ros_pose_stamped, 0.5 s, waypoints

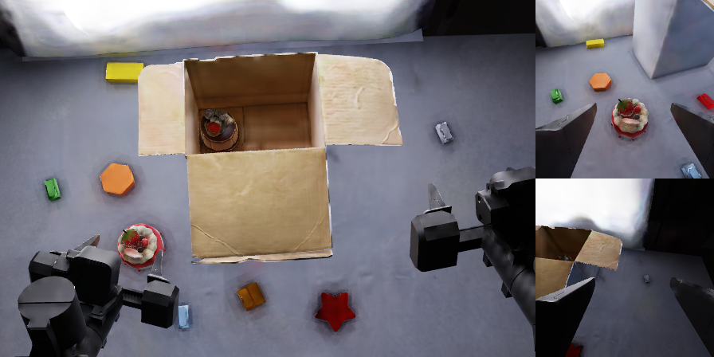R 449 -224 260, 81 11 -57, 13 -99 0, 86. L 431 196 91, 79 -24 -57, -30 -95 -1, 85. Camera 279 13 893, 29 -2 -96, -6 -100 0
right_pose: {position: {x: 0.4489, y: -0.2238, z: 0.2601}, orientation: {x: -0.885, y: -0.061, z: -0.460, w: 0.029}}
right_gripper: {position: 0.0860}
left_pose: {position: {x: 0.4312, y: 0.1956, z: 0.0914}, orientation: {x: 0.874, y: -0.136, z: 0.461, w: 0.068}}
left_gripper: {position: 0.0854}

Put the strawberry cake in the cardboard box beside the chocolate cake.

right_pose: {position: {x: 0.4489, y: -0.2239, z: 0.2601}, orientation: {x: -0.885, y: -0.061, z: -0.460, w: 0.029}}
left_pose: {position: {x: 0.4471, y: 0.1915, z: 0.0475}, orientation: {x: 0.873, y: -0.137, z: 0.463, w: 0.068}}
left_gripper: {position: 0.0699}
